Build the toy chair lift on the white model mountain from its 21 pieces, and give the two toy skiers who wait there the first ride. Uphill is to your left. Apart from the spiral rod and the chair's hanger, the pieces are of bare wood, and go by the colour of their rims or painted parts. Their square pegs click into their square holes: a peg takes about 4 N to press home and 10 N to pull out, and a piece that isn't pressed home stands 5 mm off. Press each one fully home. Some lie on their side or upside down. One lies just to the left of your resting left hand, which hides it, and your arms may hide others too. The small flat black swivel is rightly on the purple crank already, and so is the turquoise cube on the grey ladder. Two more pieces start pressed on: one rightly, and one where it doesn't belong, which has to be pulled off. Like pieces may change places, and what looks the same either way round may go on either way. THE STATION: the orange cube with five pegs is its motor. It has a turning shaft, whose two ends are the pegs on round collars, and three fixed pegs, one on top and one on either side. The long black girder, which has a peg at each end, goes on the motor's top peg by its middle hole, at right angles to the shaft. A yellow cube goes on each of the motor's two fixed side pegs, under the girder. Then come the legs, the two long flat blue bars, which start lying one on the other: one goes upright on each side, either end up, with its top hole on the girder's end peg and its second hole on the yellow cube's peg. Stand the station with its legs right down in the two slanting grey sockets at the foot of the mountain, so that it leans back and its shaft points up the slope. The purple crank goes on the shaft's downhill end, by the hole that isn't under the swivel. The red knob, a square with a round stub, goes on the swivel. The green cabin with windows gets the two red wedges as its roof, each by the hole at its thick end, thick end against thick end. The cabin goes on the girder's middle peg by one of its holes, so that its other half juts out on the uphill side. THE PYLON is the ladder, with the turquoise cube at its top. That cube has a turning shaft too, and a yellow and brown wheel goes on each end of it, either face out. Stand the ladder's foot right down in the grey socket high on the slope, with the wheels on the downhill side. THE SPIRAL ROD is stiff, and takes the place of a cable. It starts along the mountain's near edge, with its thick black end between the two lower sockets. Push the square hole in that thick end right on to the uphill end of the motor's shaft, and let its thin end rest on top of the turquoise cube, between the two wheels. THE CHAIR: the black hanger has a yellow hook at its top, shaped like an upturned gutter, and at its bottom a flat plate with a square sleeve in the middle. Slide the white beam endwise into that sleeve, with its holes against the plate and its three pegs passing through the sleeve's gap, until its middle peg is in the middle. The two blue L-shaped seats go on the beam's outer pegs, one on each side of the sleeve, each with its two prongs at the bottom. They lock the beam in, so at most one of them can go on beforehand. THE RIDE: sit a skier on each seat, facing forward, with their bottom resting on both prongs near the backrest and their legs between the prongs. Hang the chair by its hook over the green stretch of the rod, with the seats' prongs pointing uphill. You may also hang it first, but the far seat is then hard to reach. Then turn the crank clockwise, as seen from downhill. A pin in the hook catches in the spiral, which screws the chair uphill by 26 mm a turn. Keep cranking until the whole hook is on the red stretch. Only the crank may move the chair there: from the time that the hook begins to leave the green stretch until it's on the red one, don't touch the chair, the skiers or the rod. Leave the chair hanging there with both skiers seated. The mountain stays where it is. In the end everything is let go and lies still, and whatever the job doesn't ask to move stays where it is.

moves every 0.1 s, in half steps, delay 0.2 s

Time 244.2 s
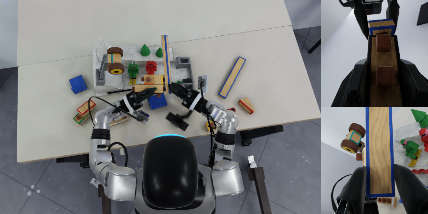C572 R506713339419497559527587541031e550731277 L497716336586470540512590541031e450725277

R490504499503510522490
R492504500501506514490
R494504500
R494504498
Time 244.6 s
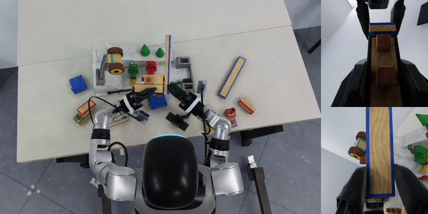C572 R506713339424484563516589542031e546733272 L497715336586470541512590542031e450725277

R496506498
R496506498
R496506498
R496506498
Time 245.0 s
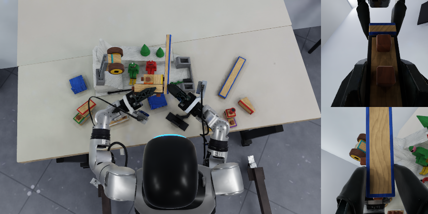C572 R505713339425482564515589542031e545733271 L496715336586470541512590542031e450725277

R496506498
R496506498
R496506498
R496506498
R496506498
R496506498
R490504499
R486502499
R482504499500498496490
R478504499502498496490 L504500498
R478504497498498496490 L504502496
R476506497492496498490 L506502494
R478506493494494498490 L508502492
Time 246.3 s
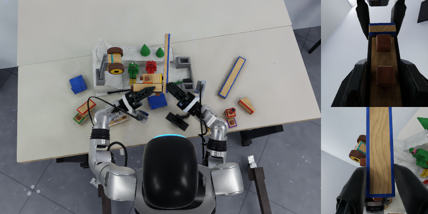C572 R505712340426481565515589543031e544733271 L495715337586470542511590543031e450725277

R482506491498492498490 L508502492
R491506489500492498490 L511502491
R497506490498492498490 L511502491
R503504490498494498490 L510502493
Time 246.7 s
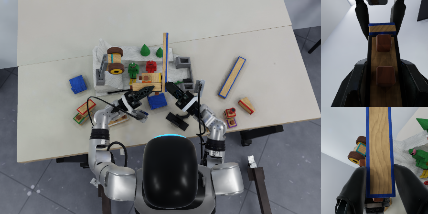C572 R504712341427482566516589542031e543733271 L495715337585470543510590543031e450725277

R503506490498494498490 L508504492
R506504492 L508502494
R510504493 L506502494
R510502495 L506502496
